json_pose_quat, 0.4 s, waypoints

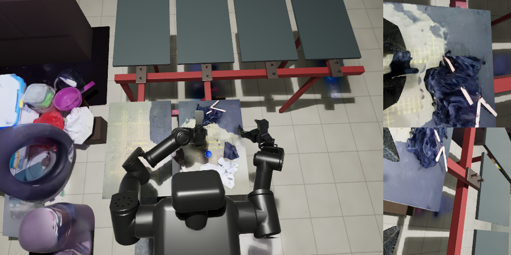R 485 -327 103, 77 25 -59, 29 -96 -2, 95. L 458 -51 43, 40 -5 -91, -8 -100 2, 42. Camera 63 14 1337, 31 -2 -95, -4 -100 1
{"right": {"position": [0.485, -0.327, 0.103], "rotation": [0.077, -0.883, -0.123, -0.446], "gripper": 0.095}, "left": {"position": [0.458, -0.051, 0.043], "rotation": [0.016, 0.978, -0.037, 0.207], "gripper": 0.042}}

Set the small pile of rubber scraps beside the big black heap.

{"left": {"position": [0.468, -0.112, 0.038], "rotation": [0.030, 0.968, -0.133, 0.210], "gripper": 0.029}}
